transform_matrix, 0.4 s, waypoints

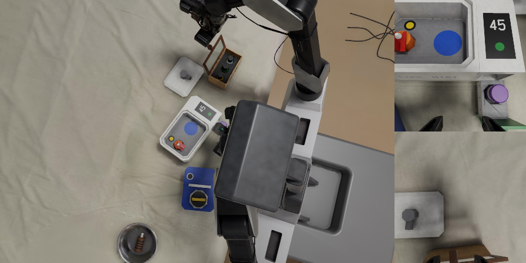R 333 -388 185, 11 -5 -99, -32 -95 1, 28. L 195 -92 118, 26 -12 -96, -34 -94 2, 34. Camera 235 71 1062, 5 -17 -98, -96 -28 0
right matrix: 0.941 -0.321 0.108 0.333 -0.318 -0.947 -0.046 -0.388 0.117 0.009 -0.993 0.185; gripper: 0.028
left matrix: 0.904 -0.337 0.263 0.195 -0.316 -0.941 -0.117 -0.092 0.287 0.023 -0.958 0.118; gripper: 0.034

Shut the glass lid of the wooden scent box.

right matrix: 0.973 -0.229 -0.010 0.328 -0.229 -0.973 0.000 -0.382 -0.010 0.002 -1.000 0.147; gripper: 0.027
left matrix: 0.995 0.045 0.090 0.201 0.047 -0.999 -0.022 0.029 0.089 0.026 -0.996 0.151; gripper: 0.023
